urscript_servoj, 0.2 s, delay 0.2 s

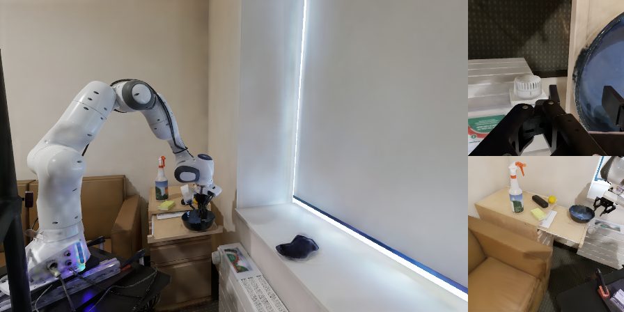R joints -11 34 -5 -122 41 156 -11, 556 -159 53, 16 17 -97, 69 69 24, 50. Camera -382 -806 542, 89 44 -14, 45 -89 2
servoj([-0.1952, 0.5873, -0.0954, -2.1286, 0.7146, 2.7314, -0.1837])
rq_move(114)

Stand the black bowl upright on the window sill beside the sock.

servoj([-0.2139, 0.6674, -0.0597, -2.0769, 0.7482, 2.7671, -0.2117])
